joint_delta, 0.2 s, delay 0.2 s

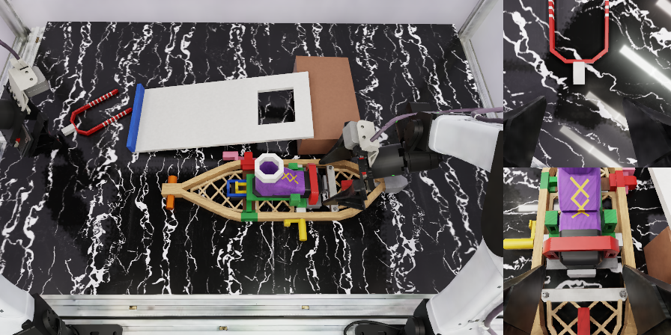R joints -3 109 59 -47 -69 -98, 299 -173 55, 0 93 -38, 100 0 0, 85. L joints 26 119 85 -45 43 74, 417 411 50, 44 -55 -71, -80 -60 -2, 83. Camera -10 -11 724, 45 -1 -89, 0 -100 1

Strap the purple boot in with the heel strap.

R512495494524504524501 L483523521511498477459
